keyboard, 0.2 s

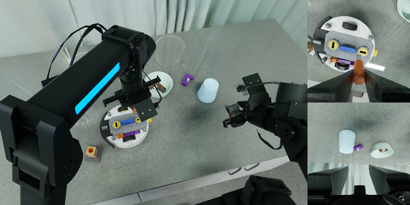R 243 500 292, -25 70 67, -94 0 -35, 39. L -54 525 309, 0 100 -3, 88 2 48, 18. Camera 713, 1 85 52, 100 -1 0

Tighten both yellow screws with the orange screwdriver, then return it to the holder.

L> a15 r2 s4 q17 x18
